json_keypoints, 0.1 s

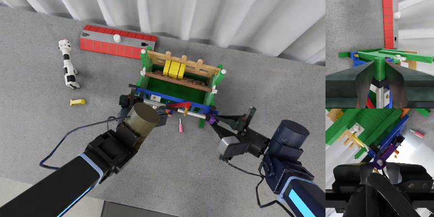R 430 -149 163, 40 84 -36, -74 6 -67, 26. L 450 99 164, 70 20 -69, 71 -6 70, 17. Camera 311 -16 768, 21 3 -98, 18 -98 1
{"right": {"points": [381.9, -250.2, 205.9, 447.0, -150.6, 178.2, 413.1, -147.6, 147.3]}, "left": {"points": [366.1, 75.9, 246.7, 463.2, 98.3, 177.3, 437.2, 100.6, 151.5]}}

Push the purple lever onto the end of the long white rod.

{"right": {"points": [382.4, -248.2, 206.2, 437.5, -147.6, 169.5, 422.7, -146.4, 156.1]}, "left": {"points": [365.8, 75.8, 246.9, 457.0, 98.5, 171.7, 442.9, 99.8, 157.6]}}
